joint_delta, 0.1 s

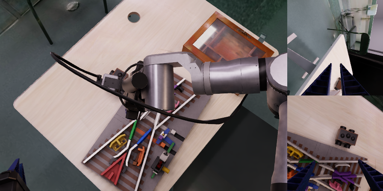R joints -78 -62 81 -100 -67 54 -75, 472 -176 141, 38 17 -91, 74 -64 19, 102. L joints -26 66 -59 -117 -15 44 -89, 442 210 115, 81 -14 -57, 56 -9 82, 21. Camera 169 -56 1024, 29 -16 -94, -48 -88 0

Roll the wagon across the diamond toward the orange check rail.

R526532482604459449497501 L500500500500500500500501
